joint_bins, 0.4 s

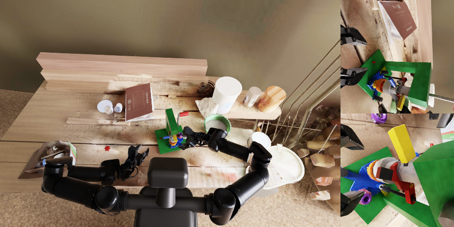R joints 112 -125 -89 -108 -56 29 19, 443 -85 105, 20 67 -72, 96 -28 0, 82. L joints 95 102 42 -144 63 -12 49, 352 160 171, 84 -34 -42, -38 -93 0, 47. Camera -110 -7 1276, 56 0 -83, 4 -100 2

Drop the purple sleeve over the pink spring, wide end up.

137 137 127 92 111 140 85 197 128 128 128 128 128 128 128 115
